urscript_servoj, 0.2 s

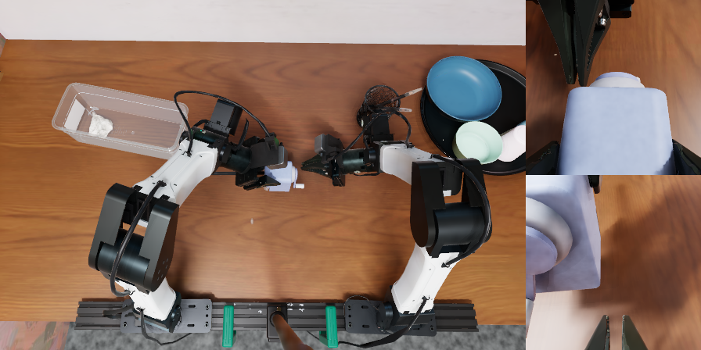R joints 6 117 60 -18 -63 -68, 350 -71 52, 5 90 -44, 99 -9 -8, 6. L joints -20 106 66 -32 47 62, 317 10 103, -3 -76 -66, -100 2 2, 57. Camera 32 43 895, 33 0 -94, 1 -100 1
servoj([0.0987, 2.0413, 1.0443, -0.3161, -1.1021, -1.1903]) # right
rq_move(239) # right
servoj([-0.3439, 1.8476, 1.1453, -0.5550, 0.8235, 1.0808]) # left
rq_move(100) # left

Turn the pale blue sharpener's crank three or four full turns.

servoj([0.0978, 2.0238, 1.0628, -0.3168, -1.1059, -1.1897]) # right
rq_move(241) # right
servoj([-0.3429, 1.8428, 1.1465, -0.5525, 0.8238, 1.0792]) # left
rq_move(211) # left
